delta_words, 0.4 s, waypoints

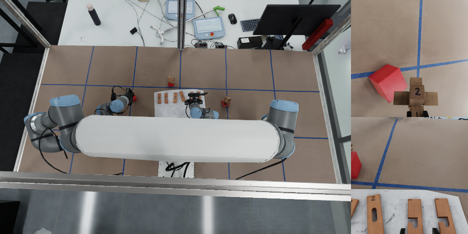R 129 1567 649, 1 76 65, 100 -4 3, 39. L -343 1500 666, 15 77 62, 1 -63 77, 18. Camera 1635, -1 95 30, 100 1 0

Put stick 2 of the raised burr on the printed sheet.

R right 0 tipaway 0 close 1 L right 59 up 15 near 39 tipnear 9 cw 20 tipleft 9 close 18
